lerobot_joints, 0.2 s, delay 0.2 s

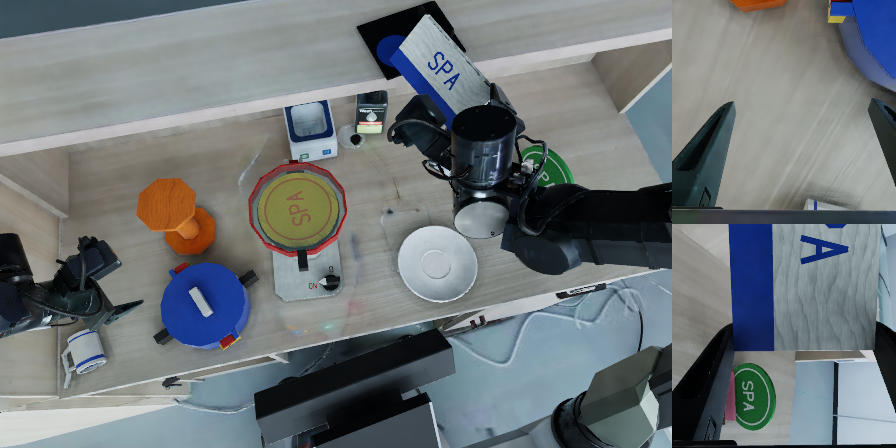R joints 33 88 -50 -27 -59 -47, 404 -276 314, 83 -43 -35, 5 -57 82, 76. L joints 4 116 -68 11 -31 70, 410 282 87, 27 -49 -83, -93 -35 -9, 80. Camera 140 0 792, 34 -12 -93, -32 -95 0
{"right_j1.pos": 32.7, "right_j2.pos": 88.0, "right_j3.pos": -50.4, "right_j4.pos": -27.3, "right_j5.pos": -59.2, "right_j6.pos": -47.4, "right_grip.pos": 72, "left_j1.pos": 4.0, "left_j2.pos": 115.6, "left_j3.pos": -68.2, "left_j4.pos": 10.9, "left_j5.pos": -30.8, "left_j6.pos": 70.4, "left_grip.pos": 77}

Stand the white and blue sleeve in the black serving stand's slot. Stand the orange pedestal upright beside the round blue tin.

{"right_j1.pos": 30.5, "right_j2.pos": 96.0, "right_j3.pos": -64.8, "right_j4.pos": -30.1, "right_j5.pos": -66.0, "right_j6.pos": -65.2, "right_grip.pos": 62, "left_j1.pos": 3.8, "left_j2.pos": 115.4, "left_j3.pos": -73.6, "left_j4.pos": 24.9, "left_j5.pos": -16.6, "left_j6.pos": 78.0, "left_grip.pos": 83}
